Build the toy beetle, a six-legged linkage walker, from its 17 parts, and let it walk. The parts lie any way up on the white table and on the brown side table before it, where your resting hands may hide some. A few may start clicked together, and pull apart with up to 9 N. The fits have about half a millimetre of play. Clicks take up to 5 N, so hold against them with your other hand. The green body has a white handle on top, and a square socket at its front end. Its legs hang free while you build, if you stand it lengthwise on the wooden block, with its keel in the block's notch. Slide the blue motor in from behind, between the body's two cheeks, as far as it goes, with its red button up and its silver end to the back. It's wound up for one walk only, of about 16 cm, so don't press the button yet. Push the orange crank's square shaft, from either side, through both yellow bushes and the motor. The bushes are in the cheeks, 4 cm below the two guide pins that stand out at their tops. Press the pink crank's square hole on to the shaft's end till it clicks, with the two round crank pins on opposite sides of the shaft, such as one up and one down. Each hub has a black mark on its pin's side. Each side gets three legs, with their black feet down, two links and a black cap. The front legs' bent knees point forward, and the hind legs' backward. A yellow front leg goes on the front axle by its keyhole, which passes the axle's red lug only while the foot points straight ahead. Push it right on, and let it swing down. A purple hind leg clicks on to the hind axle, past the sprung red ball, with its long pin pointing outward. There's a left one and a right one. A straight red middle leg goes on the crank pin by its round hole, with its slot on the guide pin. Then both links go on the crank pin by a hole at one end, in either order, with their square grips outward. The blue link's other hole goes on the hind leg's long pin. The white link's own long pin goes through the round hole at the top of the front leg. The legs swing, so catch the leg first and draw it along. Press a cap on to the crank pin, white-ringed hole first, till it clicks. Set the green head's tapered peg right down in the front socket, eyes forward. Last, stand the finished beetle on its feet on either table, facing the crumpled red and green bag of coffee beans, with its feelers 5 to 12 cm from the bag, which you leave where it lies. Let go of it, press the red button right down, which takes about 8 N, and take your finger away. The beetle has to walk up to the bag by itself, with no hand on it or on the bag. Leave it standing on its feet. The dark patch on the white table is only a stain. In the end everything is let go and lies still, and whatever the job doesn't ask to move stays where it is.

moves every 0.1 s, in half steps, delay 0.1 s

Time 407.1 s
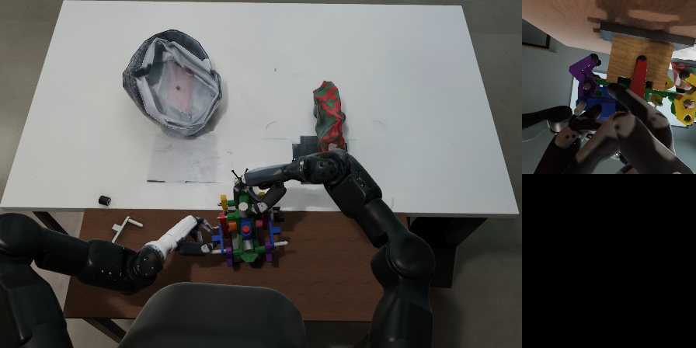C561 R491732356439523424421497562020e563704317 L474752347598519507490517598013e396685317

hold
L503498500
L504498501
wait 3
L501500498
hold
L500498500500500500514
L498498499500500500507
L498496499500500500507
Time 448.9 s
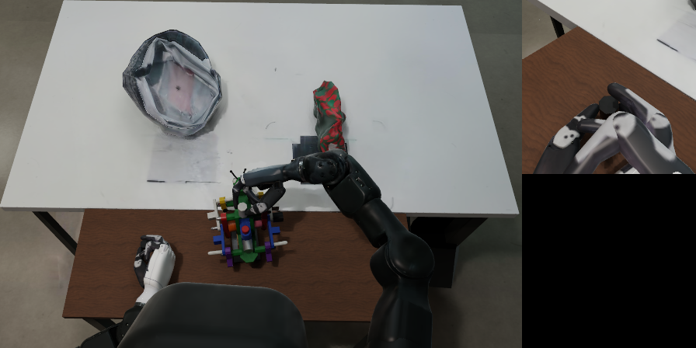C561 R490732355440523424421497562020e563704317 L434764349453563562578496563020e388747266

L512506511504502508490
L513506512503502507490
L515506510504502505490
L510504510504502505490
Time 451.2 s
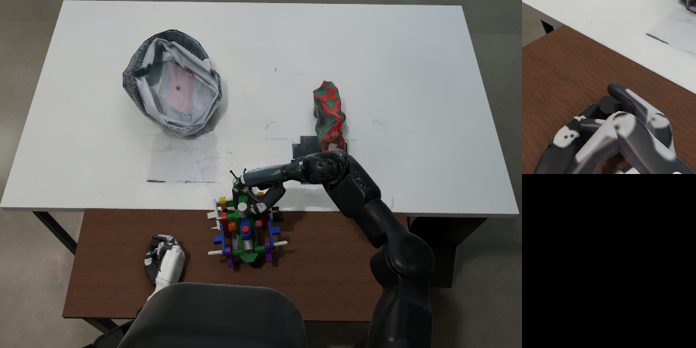C561 R490732355440523424421497562020e563704317 L438770351451557566580499561020e393750268

L500502497500500500513
L500502497500498500505
L500504497
L500504497
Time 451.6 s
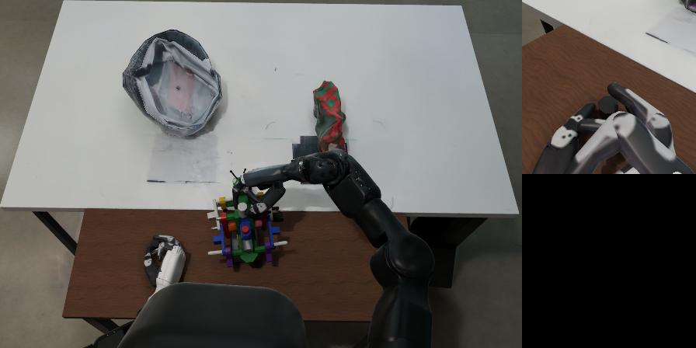C561 R490732355440523424421497562020e563704317 L438770351451557566580499560032e393750268

L497502498
hold
hold
hold
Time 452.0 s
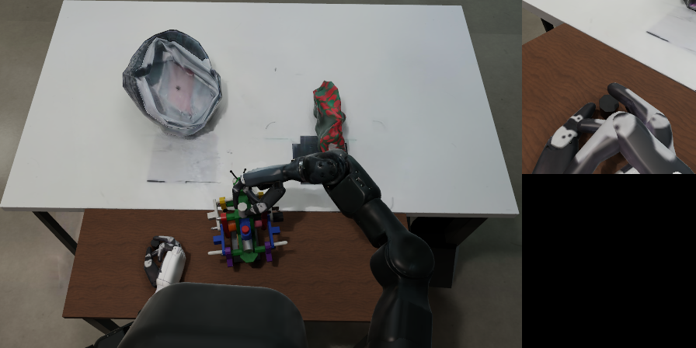C561 R490732355440523424421497562020e563704317 L438770351451557565579499561032e393750267

hold
L513484482
L527470465
L529472469492512494500
L517482483481520492500
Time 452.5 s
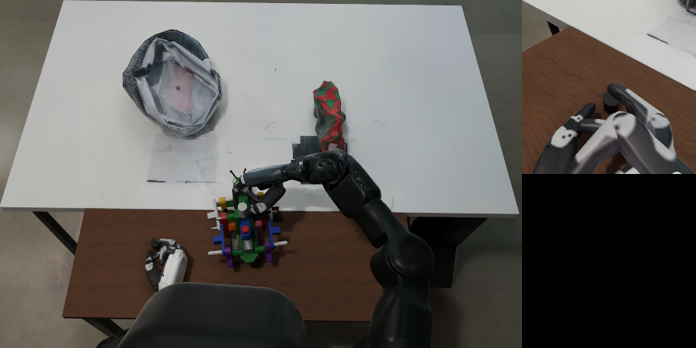C561 R490732355440523424421497562020e563704317 L441767347451558565579500561032e393750267

L498484496477524494500e443448525
L491482506477528494500e435434532
L488478513480528493505
L487480515479528495505
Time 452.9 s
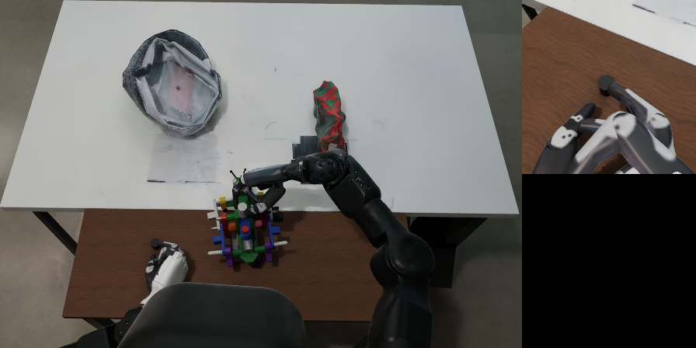C561 R490732355440523424421497562020e563704317 L443767345466573559589504546033e384742270

L487480515477528494500
L484476518479528495500
L483478517479528495500
L483480517479526495500
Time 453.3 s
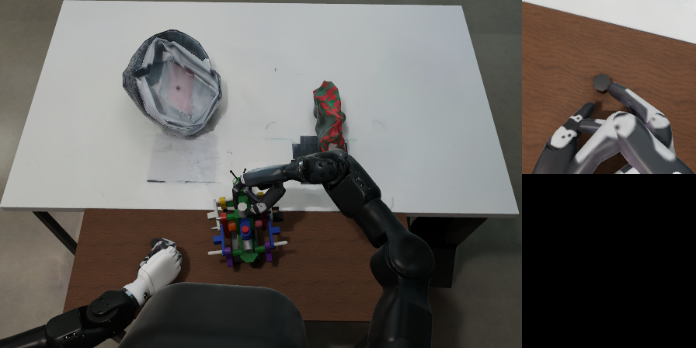C561 R490732355440523424421497562020e563704317 L442766345484586548597504525034e374729274

L480482520479524495500
L483482520477526494500
L482480522477526494500
L482480522479526492500
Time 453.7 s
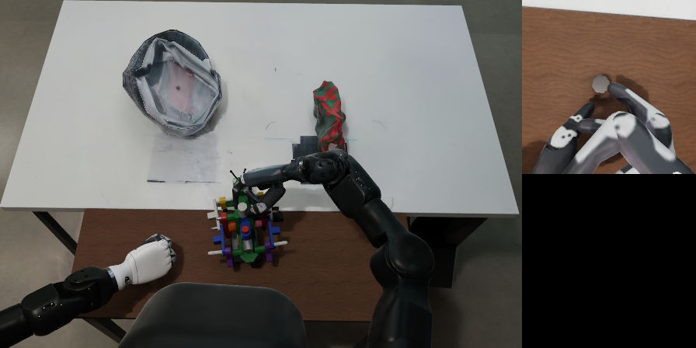C561 R490732355440523424421497562020e563704317 L440765346497594533600501505034e369717279

L489484519491514496500e495450531
L492490514e498468520
L499492504
L502492504
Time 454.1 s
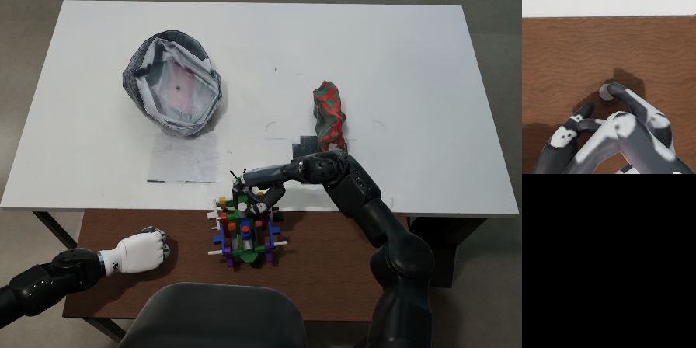C561 R490732355440523424421497562020e563704317 L438764348501597526600500497034e368710283

L503492502
L503494502
L502496501
hold
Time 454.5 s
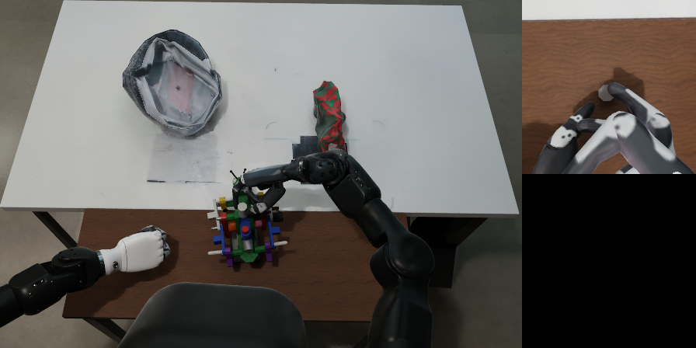C561 R490732355440523424421497561020e563704317 L438764348501596527600500496034e368709283

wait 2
L498512506500498500500
L499522509
L497528508499498502500
L500526503e507498515
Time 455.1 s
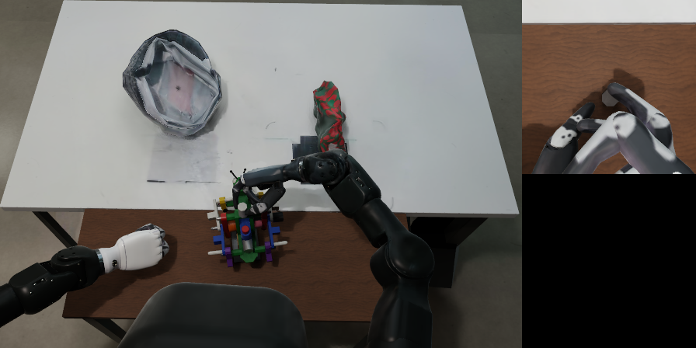C561 R490732355440523424421497562020e563704317 L437765350501596527600500497034e368710284

L500520503498498499500e505492513
L499516504
L500512507
L502516504
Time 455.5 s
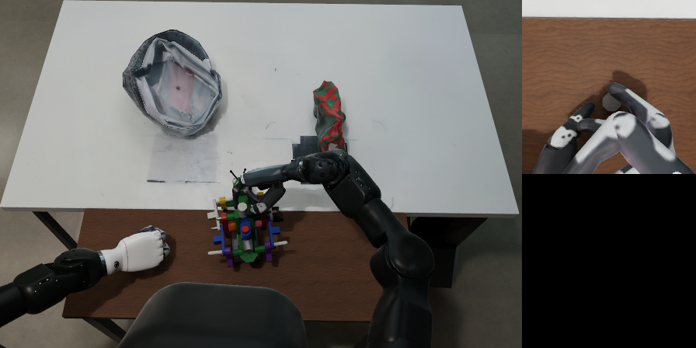C561 R490732355440523424421497562020e563704317 L437769350501597526600499499034e369710285

L502518504
L502512501
L503506500500500500463e501494508
L501504498500500500463e501492508
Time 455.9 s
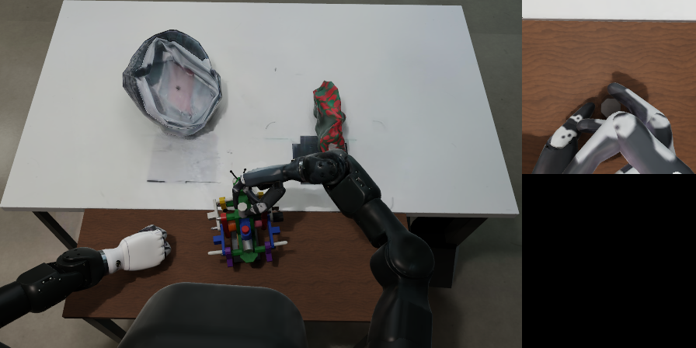C561 R490732355440523424421497562020e563704317 L437771351501596526600499499027e370711286

L500502500499502502484
L500502500499500502484
L500500500500500500484
hold
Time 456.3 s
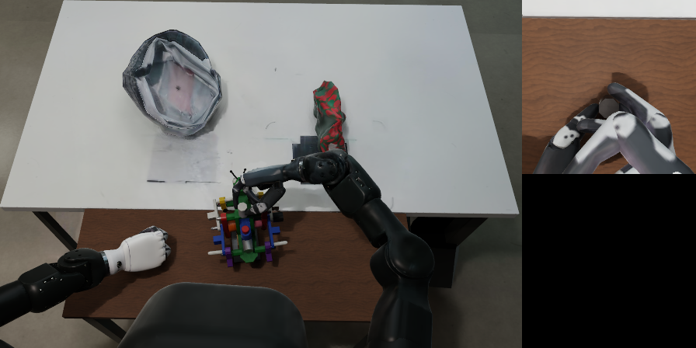C561 R490732355440523424421497561020e563704317 L438771351502596526600499498020e370709287

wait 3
L500472500
L500444500
L503408502500496493490
L507386507498492486490
L510376507495490479490e481430496
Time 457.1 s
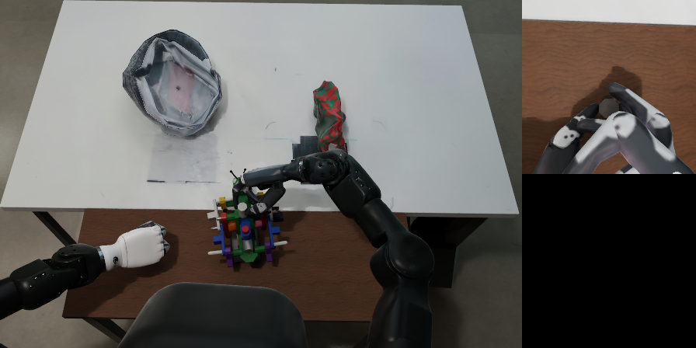C561 R490732355440523424421497561020e563704317 L439760350505597523600494501020e368704287

L511372508496488475490e483430496
L515378510498486472490
L517390507495484469490
L518404506493484468490
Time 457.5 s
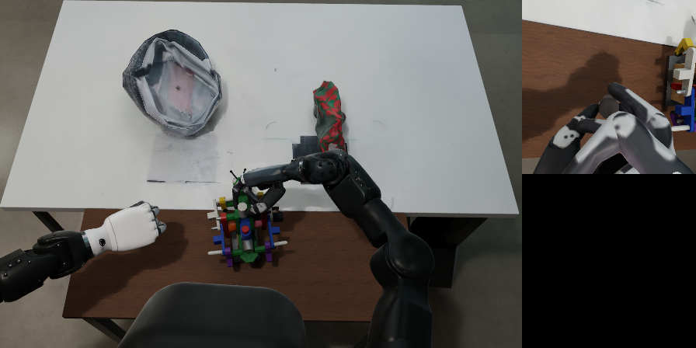C561 R490732355440523424421497561020e563704317 L442737350523596517596475512020e365693285

L517414504493484468490
L518428503493484468490
L519438501492484467490
L520452500490486466490
